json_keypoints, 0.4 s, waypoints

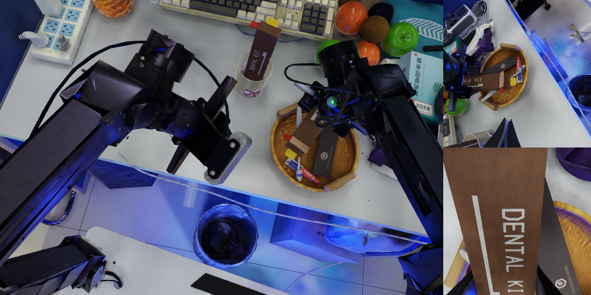R 451 -40 90, 30 -2 -95, -28 -96 -7, 44. L 273 117 229, 17 -75 -64, -80 27 -53, 0. Camera 80 120 755, 32 2 -95, 32 -94 8
{"right": {"points": [415.1, -38.0, 203.9, 460.1, -9.7, 91.7, 442.4, -70.8, 87.3]}, "left": {"points": [252.8, 207.0, 305.3, 264.6, 119.4, 223.6, 280.7, 114.0, 234.1]}}

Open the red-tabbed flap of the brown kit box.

{"right": {"points": [371.4, -1.2, 216.0, 442.0, 19.6, 118.2, 444.9, -28.4, 122.0]}, "left": {"points": [203.0, 240.2, 289.5, 238.3, 158.9, 208.0, 256.5, 166.6, 210.6]}}
